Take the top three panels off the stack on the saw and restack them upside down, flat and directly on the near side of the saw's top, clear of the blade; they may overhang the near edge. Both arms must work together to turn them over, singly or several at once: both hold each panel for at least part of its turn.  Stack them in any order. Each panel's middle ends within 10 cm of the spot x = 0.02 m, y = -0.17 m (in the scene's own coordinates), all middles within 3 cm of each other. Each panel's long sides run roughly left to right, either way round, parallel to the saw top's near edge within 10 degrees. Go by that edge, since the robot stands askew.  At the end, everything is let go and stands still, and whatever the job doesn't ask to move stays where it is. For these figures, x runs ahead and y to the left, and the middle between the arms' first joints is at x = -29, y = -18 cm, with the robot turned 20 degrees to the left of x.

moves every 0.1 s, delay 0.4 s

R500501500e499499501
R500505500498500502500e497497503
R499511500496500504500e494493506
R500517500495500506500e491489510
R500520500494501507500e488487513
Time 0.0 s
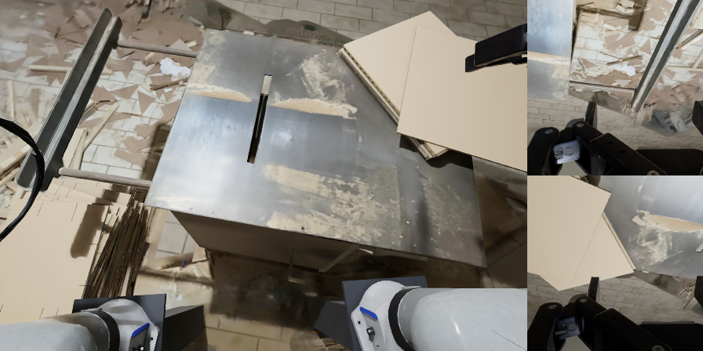C567 R585573327499588548400502493087e578530177 L404570317496586551400498495087e427532166

R499524499493501509500e486485516
R498527500492501511500e485482520
R497528500493502514500e484480524
R497529500493503515500e484480527
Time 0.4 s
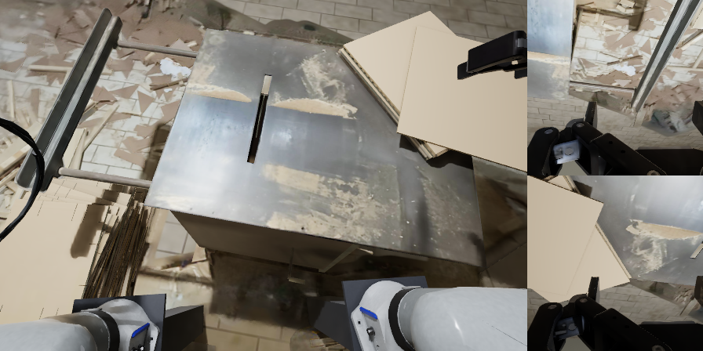C567 R585580327492590542400494495087e576526180 L404570317496586551400498495087e427532166

R497529501494504517500e485480530
R498530503495505518500e488479535
R499529504496506520500e491479538
R500527505498508520500e493481540
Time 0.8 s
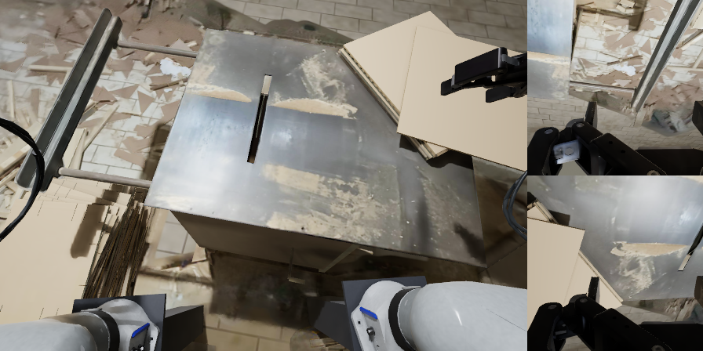C567 R583592326475591532403474500087e571519190 L404570317496586551400498495087e427532166

R502524508500509521500e496482541
R506523511502511520500e500484543
R511522513504514520500e506485544
R515520514505516519500e509488543
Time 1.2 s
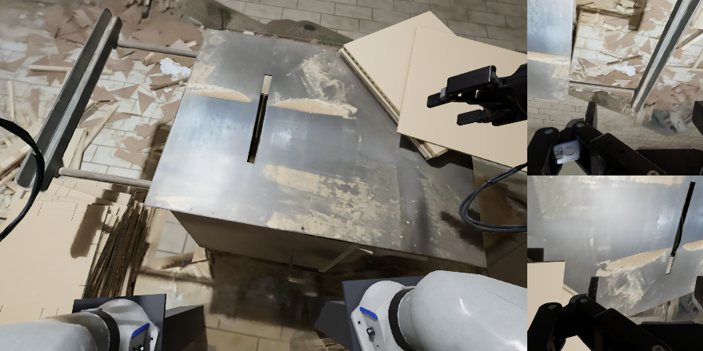C567 R583604327453583530416448512087e567511204 L404570317496586551400498495087e427532166

R520520514507518518500e514491542
R526520515508520516500e518493541
R531520514508521514500e522496539
R535520511508522512500e525498535
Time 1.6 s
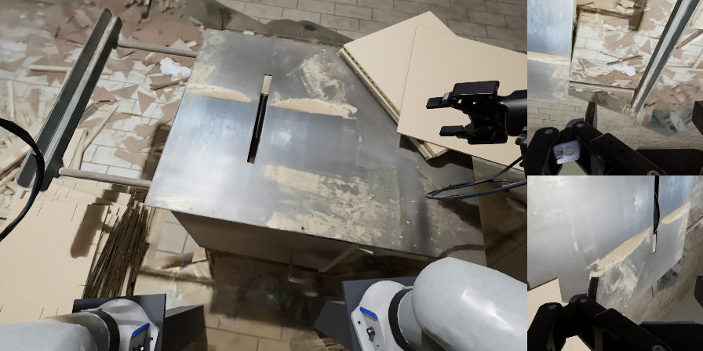C567 R588615332438562548443422526087e571505223 L404570317496586551400498495087e427532166

R540521508508524510500e527501532
R543524504507525507500e529503528
R544525499506524505500e530505525
R544525495505524504500e531506521
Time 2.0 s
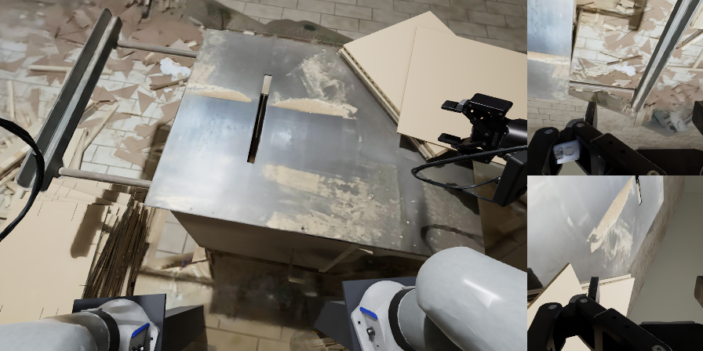C567 R600622337444545570467411531087e578503237 L404570317496586551400498495087e427532166

R544525491504523503500e531508518
R541525487502522502500e529508514
R537524485501521501500e527509511
R533523483501519500500e525509507
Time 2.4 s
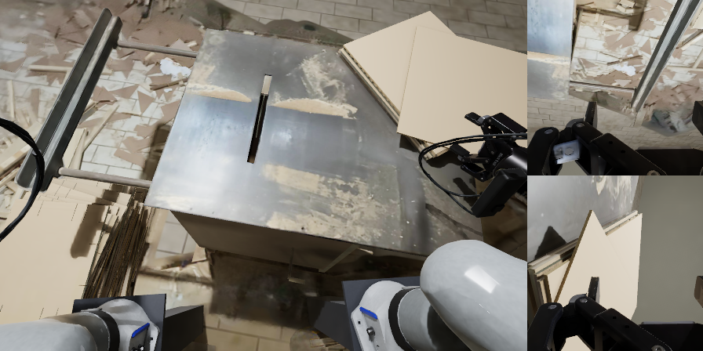C567 R620632336471535589488406532087e590505247 L404570317496586551400498495087e427532166

R527521483500516500500e523509506
R523518485499513500500e519508505
R518514488499511499500e514506503
R513511491499508499500e511505502
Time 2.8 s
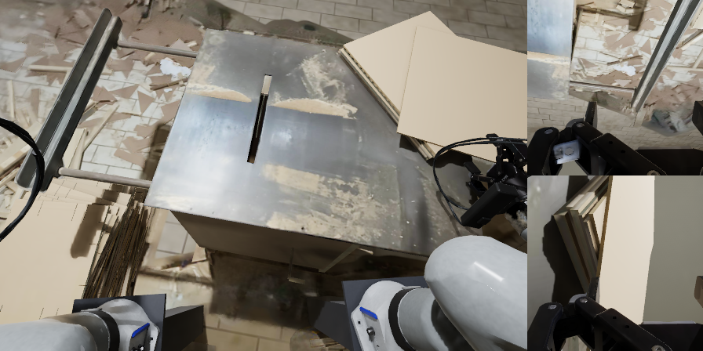C567 R636643329499533594500406533087e601508252 L404570317496586551400498495087e427532166

R507506495500504500500e507503501
R503501499e502501500
hold
hold
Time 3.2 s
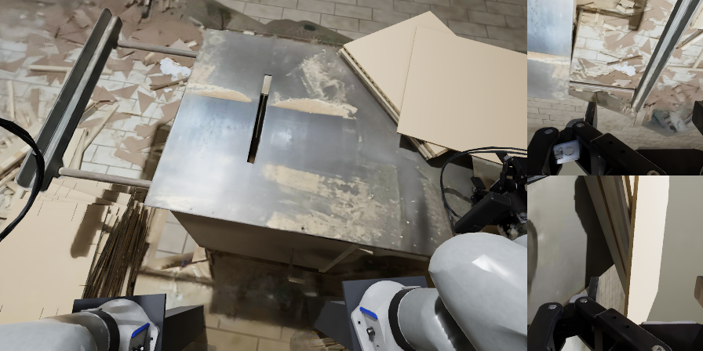C567 R644650323515534593506406534087e608510254 L404570317496586551400498495087e427532166

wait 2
R502503511500500500485 L500500500500500500483
R503507522500500500485 L500500500500500500483
R505511533499500500473 L500500500500500500485
R506512534499501500483 L500500500500500500495
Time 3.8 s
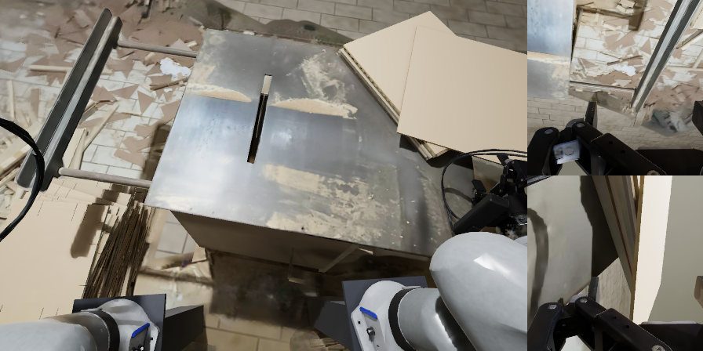C567 R645650323515534593506406534087e609512255 L404570317496586551400498495087e427532166

R506507524499501500485
R503506517500500500474
R503504514500500499481
R502494510507501498484
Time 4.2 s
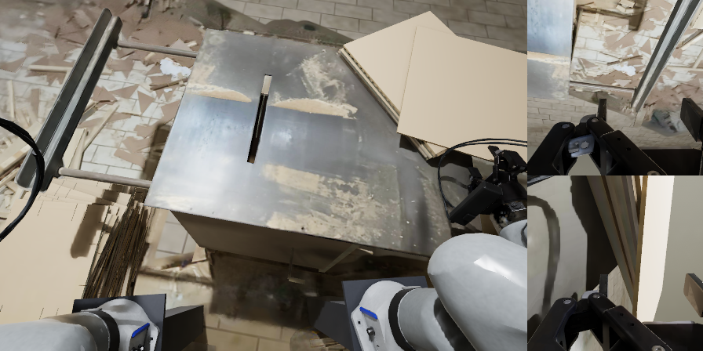C567 R646653334515534593506406534063e612514259 L404570317496586551400498495069e427532166

R500484505514501497494
R501478497518501497462 L503502501499501498500
R501478497518500497462 L505504503499502495500
R500487499510500498465 L512509507497504490500
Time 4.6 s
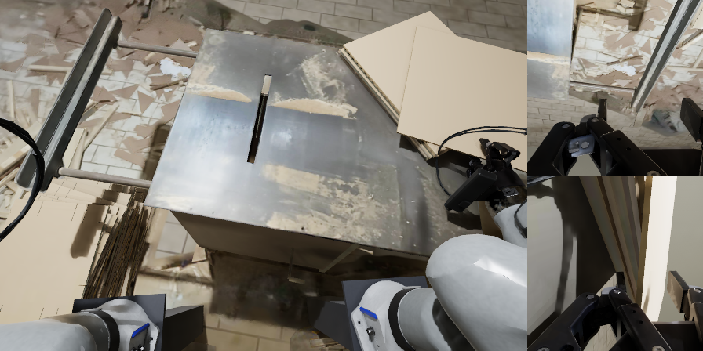C567 R647654341515531594505405531037e616517263 L404570317496586551400498495069e427532166

R499495501503500499475 L516512510495505486500
R499490501501500499485 L519514511494506484500
R500481501502500499494 L518512511495507483500
R496469499504498499493 L517511509496506485500
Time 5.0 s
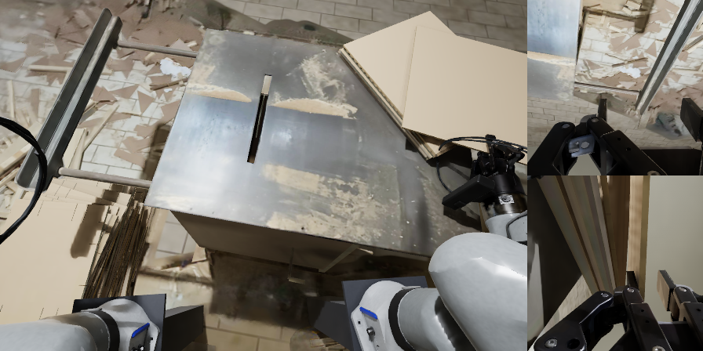C567 R648646340517509598502400509014e621520262 L407572318503587550400505498069e424530168

R492463497504496500493 L515509508496505487500
R490461497505495500493 L513508507497504490500
R485464497504491499493 L514508508497504489500
R478468497503487499493 L515510508496504487500
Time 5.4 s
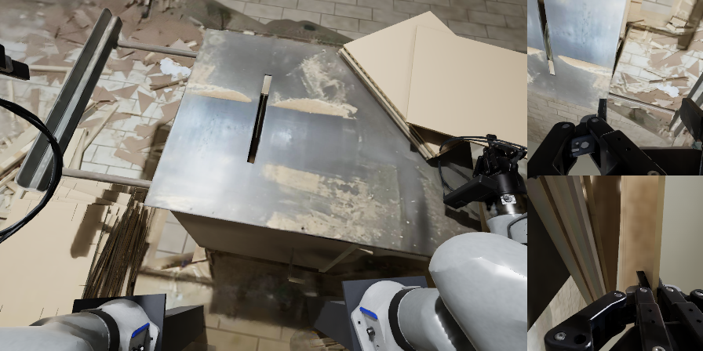C567 R647641340516507598501400507006e618518260 L414578322528587541404529505069e414523175

R479474496503487500493 L514509508497504489500
R479475496503487500493 L514509509496505488500
R474476496503484500493 L519510508496506485500
R481481498502488500493 L512508507497504490500
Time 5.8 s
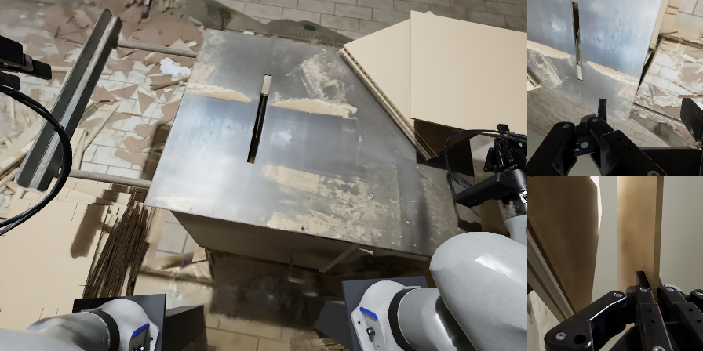C567 R640628339502504600500400504006e609511255 L421582325544583535411545508069e407520183

R483482497502489501493 L513508509497504490500
R476483496502485501493 L518508508496505486500
R465479496503479500493 L522515511495507482500
R470479497502481500493 L522515514495506484500
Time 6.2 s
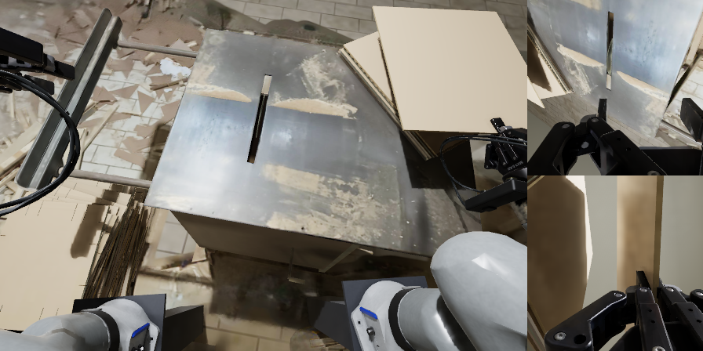C567 R630621338481503598500400503006e603508251 L427587328560575527421560510069e400516193

R471482497502482501493 L523512511495506483500
R468483497502481501493 L522512511495506483500
R469482497502481501493 L522513512495506483500
R470483497501481501493 L523513513496506484500
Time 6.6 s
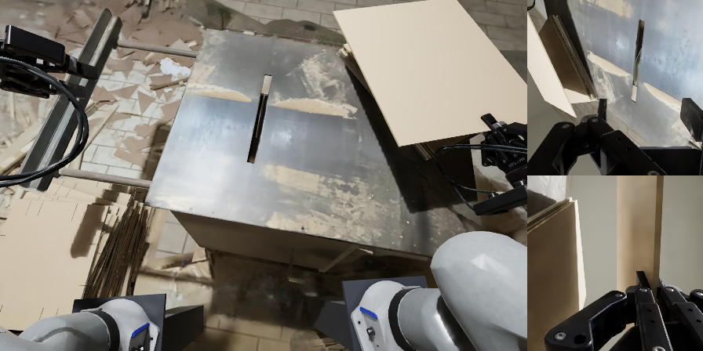C567 R618616336458502591499400502006e600507249 L435591331577562517436576511069e395512207

R469484497501481501493 L523513512496506483500
R469484497502481501493 L520512510496505485500
R483489498502490501493 L513508509498503491500e502504535
R483490498501490502493 L514507508498503490500e468517523
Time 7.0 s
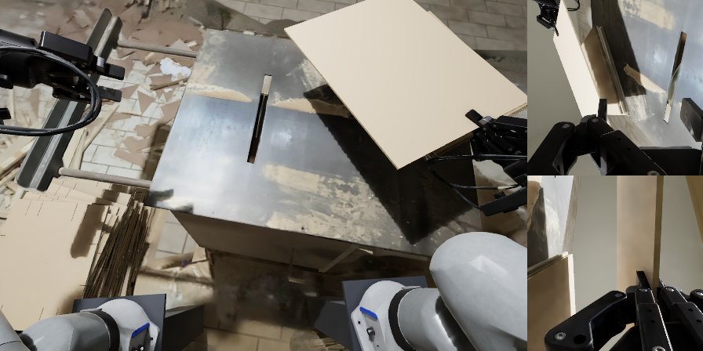C567 R605611334434502575499400502006e599507250 L445597334591542505458590509069e395509227

R491492499501494502493 L508505504497502491500
R479489499501487501493 L512512506496504489500
R476488499501485501493 L519510510496505488500
R467486495501480502493 L526515510495506484500
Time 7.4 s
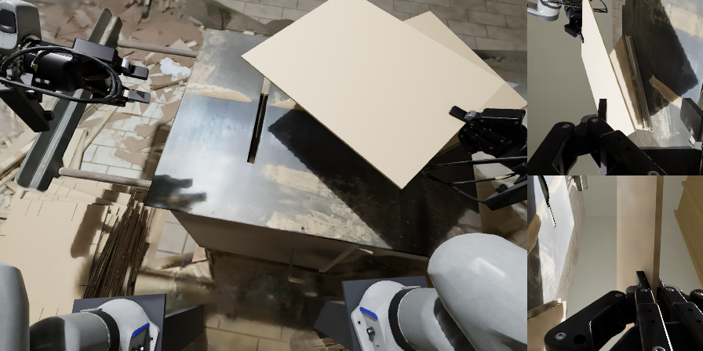C567 R595609333421502561499400501006e598507252 L453600338597525499475597507069e396510245

R481490499502489502493 L512511507497503491500
R487492500501492501493 L502503504499502497500
R485491498501490502493 L502499502499502499500
R478490498501487502493 L507502501499502497500
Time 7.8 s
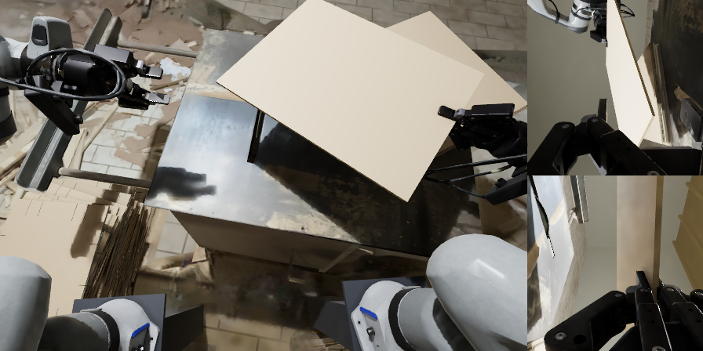C567 R584606331409502541499400501006e598507254 L462605340599505491495600502069e380521253

R488493501501493502493 L503504502
R495494500501496501493 L499501501
R493493498501495501493
R488492499501493502493
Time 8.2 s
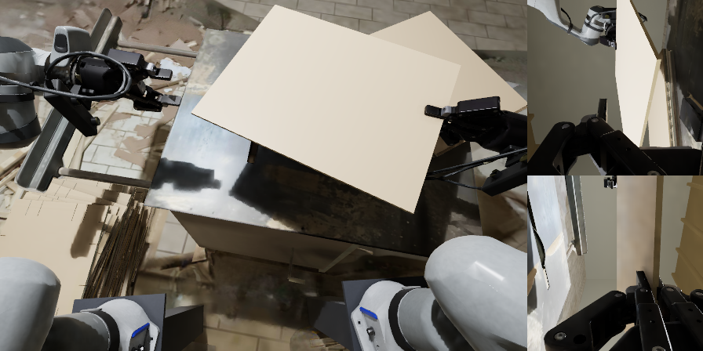C567 R577604330403501526499400501006e598508256 L463606341599500488500600500069e374528258

R490494501500495502493
R494494500501496502493
R496493500501497502493
R494493500501497502493
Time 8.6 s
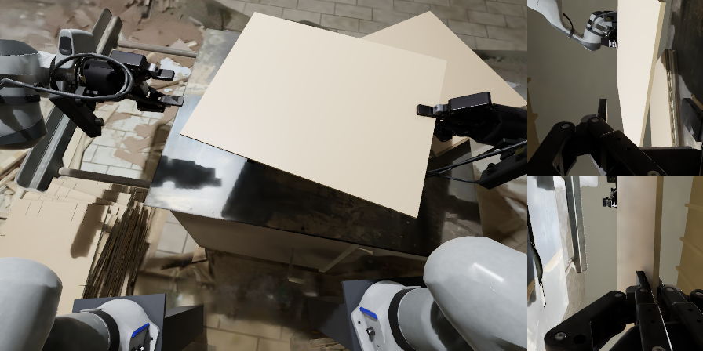C567 R573604329402502519498400501006e598508258 L463606342599500488500600500069e373530260

R493495500500497502493
R494494500501497502493
R497494501
R501494501
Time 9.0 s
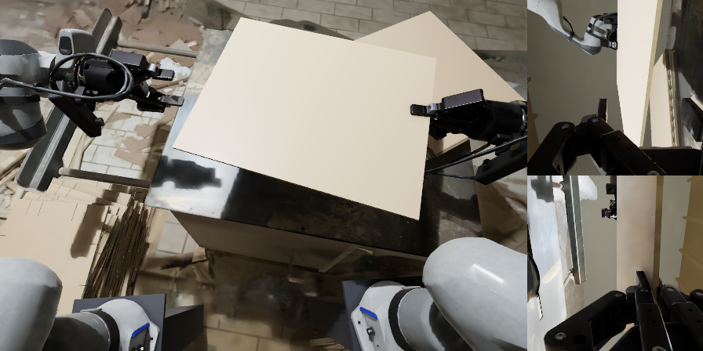C567 R571604329401501514499400501006e598509259 L463606342599500488500600500069e373530260

R501494500
R500494500
R499494500
R499494501
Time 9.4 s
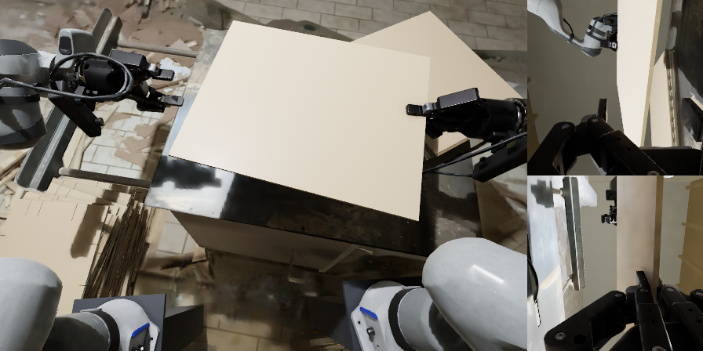C567 R570604329401501512499400500006e598509260 L463606342599500488500600500069e373530260

R499494501
R499494501
R499494501 L512501499
R499494501 L524501497
R500496501 L535502497500500500480
R500498500 L536502498500499500480
L521501499500499500483
L513501499500500500460e496505502
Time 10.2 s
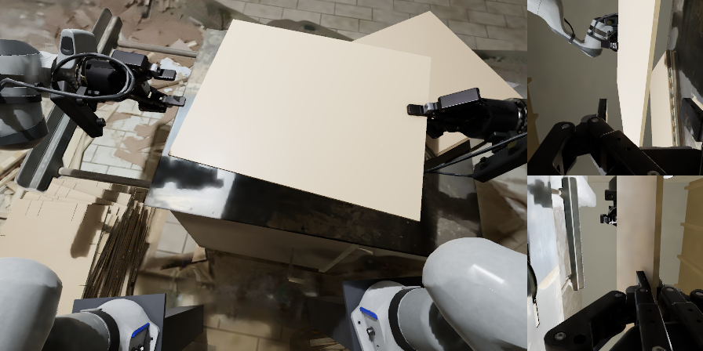C567 R570603329401500511500400500006e599509260 L467606341599500488500600500069e373529260

L511500500501500500460e495506502
L510497500500500500460
L504494500500500500463
L498490501500500500473
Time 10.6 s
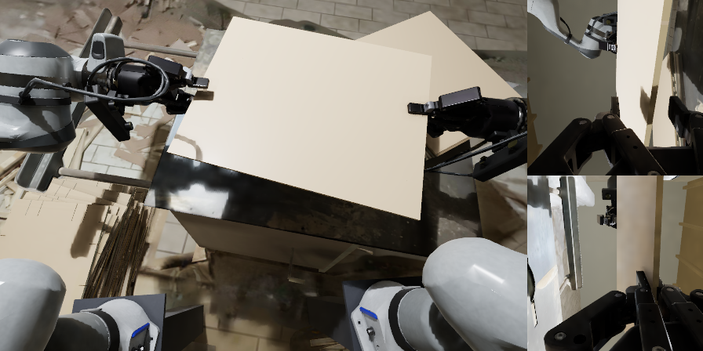C567 R570603329401500512500400500006e599509260 L478606340599500488500600499047e375529263

L499489500500500500482
R501502500494500499493 L500493500495500501492
R501503501489500499493 L500496500490500501494
R500503500480500501493 L500497501480500501494
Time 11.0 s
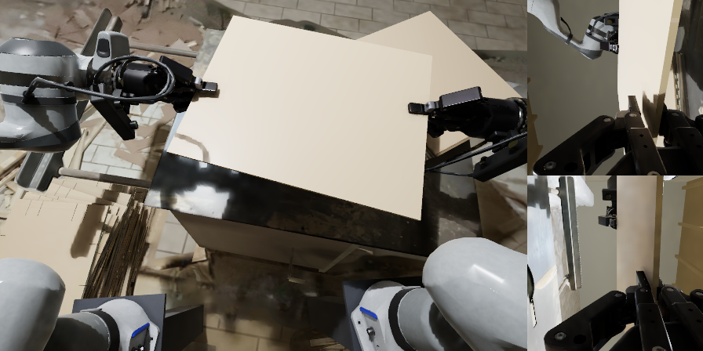C567 R570602329401499512501400500006e598509260 L480604340599500488500600500007e375529262

R500503500471500502493 L500498501471500502494
R500503500461500504493 L500498502462500504494
R500502501454499505493 L500497503455500505494e506496501
R500501501450499505493 L500497503451500506494e504497501
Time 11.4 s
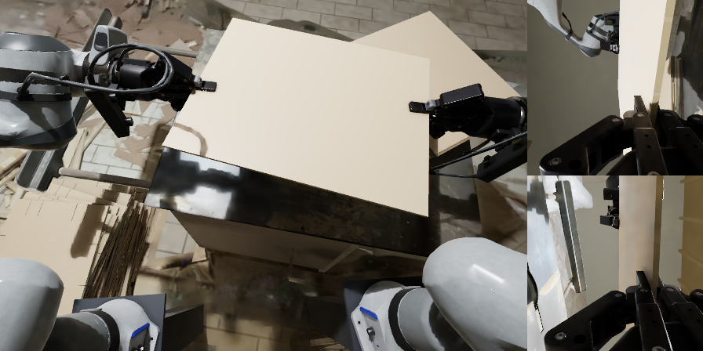C567 R570602329401499512503402517006e598509260 L480603339599500489498598482006e377527261

R500501501448499506493 L500498503449500506494
R500500500450499506493 L500498502448500506494
R500500500469500503493 L501498503470500503494
R500500501468500503493 L501498503470500503494e503499502
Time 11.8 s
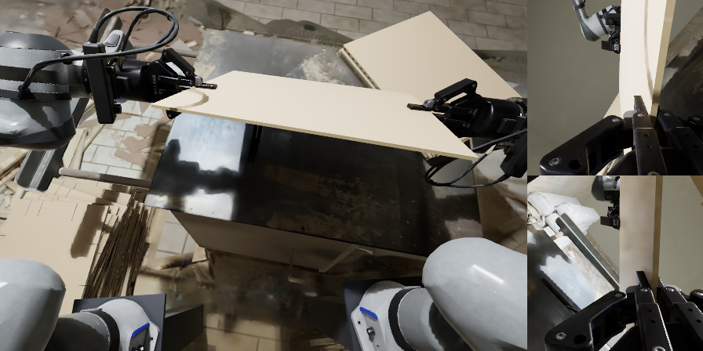C567 R570602329401499512509434574006e598509260 L480603339599500489491566425006e381524262

R500501500452500505493 L500500502454500505494e500501502
R500501501449500506493 L500499502447500506494
R500501501469500503493 L500498502470500504494
R500501501468499503493 L500498502469500504494
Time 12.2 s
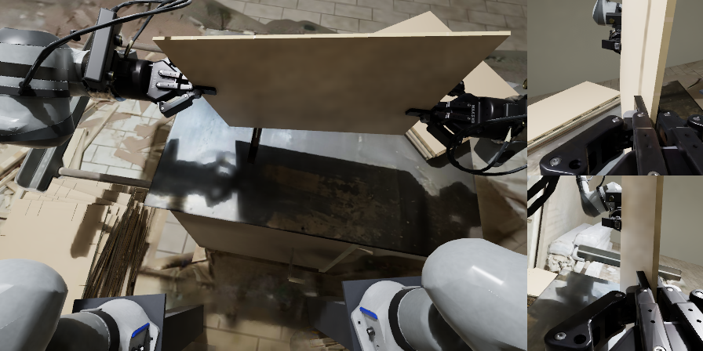C567 R570602329401499512512489599006e598509260 L480602339599500489489511401006e384522262

R500502501452499505493 L500499501453500505494e502500502
R500502501449499506493 L500499502449500505494e500502503
R500502501450500506493 L501498503451500505494
R500501501457500504493 L501498503458500505494
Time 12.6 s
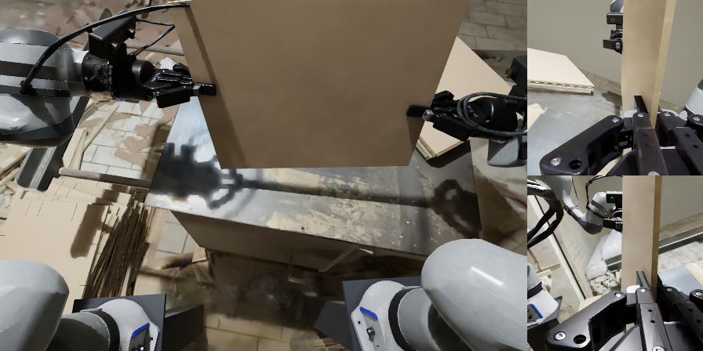C567 R570602329401499512509557582006e598509260 L480603339599501489491443418006e386521262

R500501501463500503493 L501497503463500504494
R500501500471499503493 L500498502471500503494e500501502
R499502500478499502493 L500499502478501502494e496503502
R499502500488499501540 L500499503489500501494
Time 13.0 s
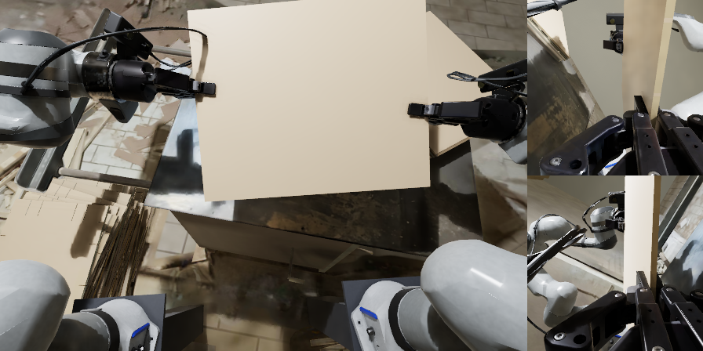C567 R570602329401499512503594533006e598509261 L480603339599500489497405468006e387521263

R500502500497500500540 L500498503
R501502500500500499540 L501498502
R501503500500500499540 L501498501
R500502500500500499540 L501498501
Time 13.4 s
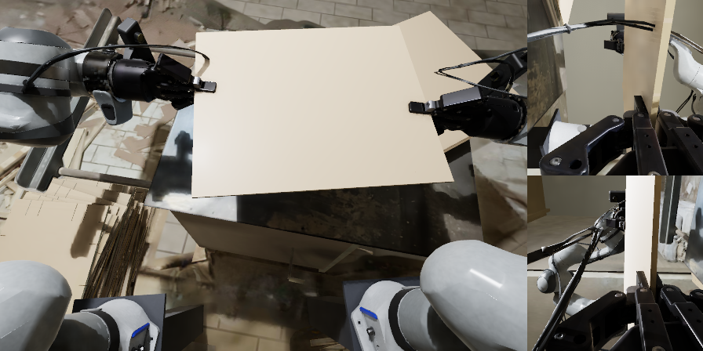C567 R570602329401499512499600500007e598509261 L480603339599500489501400501006e388520263

R500503500500500499540
R500503500500500499535
R500503500500500499526 L500497500
R500503500499500499517 L500497500
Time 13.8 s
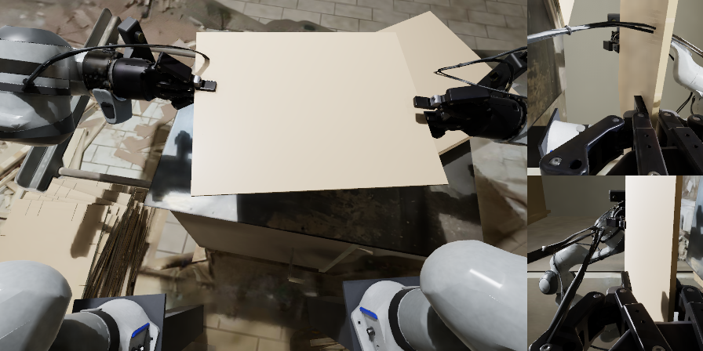C567 R570602329401499512499600500044e598509261 L480602339599501489501400500006e388520263

R500503500499500499508 L500497501
R500503500 L500498501
R500503500 L500498500
R500503500 L500498500
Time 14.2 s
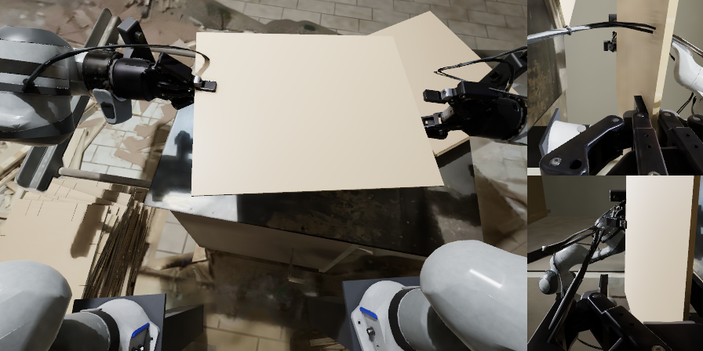C567 R570601329401499512499600500080e598509261 L480603339599501489501400500006e388520263

R500502500 L500498500
L500498500
L500498500
L500498500
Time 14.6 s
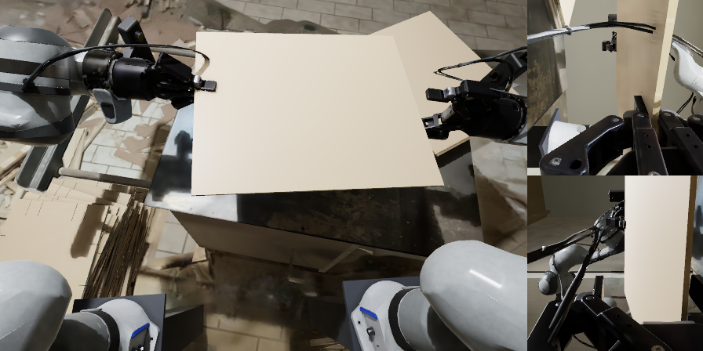C567 R570602329401499512499600500080e598509261 L480603340599501489501400500006e388520263

R506502499
R512502499
R525503499500501499500 L497502498500501500493
R534504499499502499500 L495505496500502500493
R527502498 L496505496
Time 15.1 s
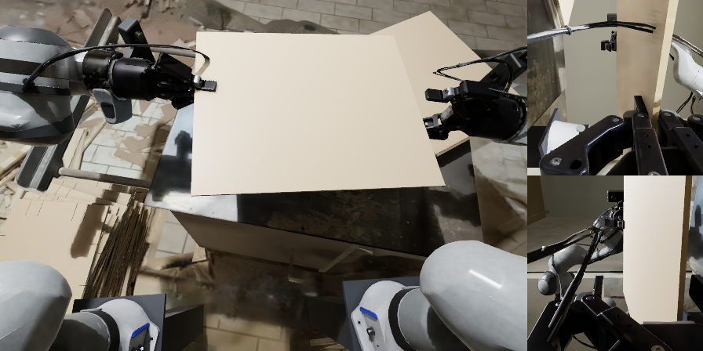C567 R570602329401500512500600500080e599509261 L480602339599501489501400500006e388520263

R525503499499502500500 L492511493500503502493
R527506502499503498500 L488517489500505503493
R529505502499504498500 L487517489500505503493
R526505501498503498500 L487518489500504502493
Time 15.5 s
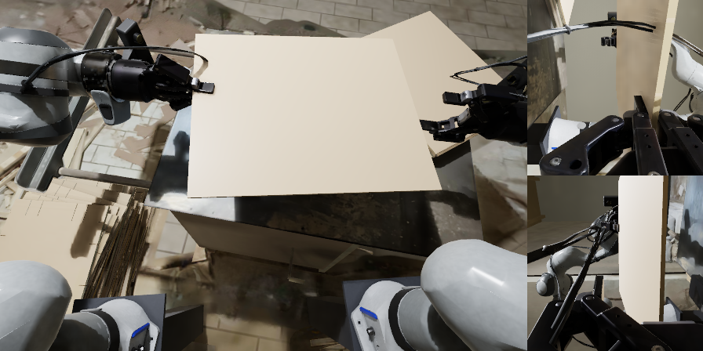C567 R582604329401502515502600498080e602511261 L479604338599500487501400500006e387521264

R523506502498503498500 L486524487501505504493
R529507504498504497500 L483530483501506504493
R530507502498505498500 L484530486500505503493e482517506
R527507503497505497500 L485530488500505503493e482518507
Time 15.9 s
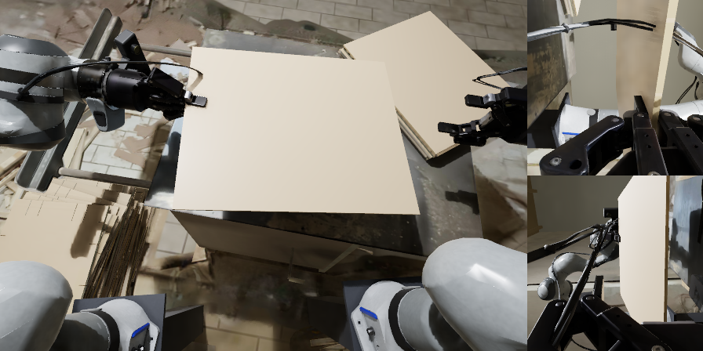C567 R593606329402506520505600496080e607512262 L473612333598505481505400500006e384524265

R525508504497505497500 L486531488500505504493
R517505503499503498500 L491519492500503502493
R518506503499503498500 L493520494501503502493
R521507504498504497500 L492526493500504502493
